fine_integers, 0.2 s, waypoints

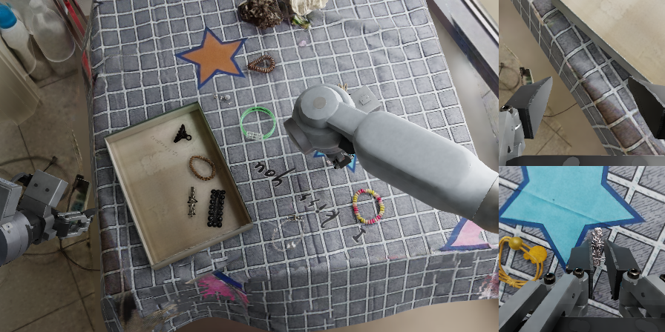R 519 -102 22, 18 -19 -96, -75 -66 -2, 13. L 313 353 121, 52 -12 -85, -23 -97 0, 69. Camera 115 10 972, 35 6 -93, 16 -99 0
51923,-10239,2159,27493,-12560,3789,1320,31262,35341,12109,29395,-3355,8453,6910

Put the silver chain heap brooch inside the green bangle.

52730,-8278,6756,28327,-10908,3873,0,31270,35351,12113,29404,-3341,8441,6923
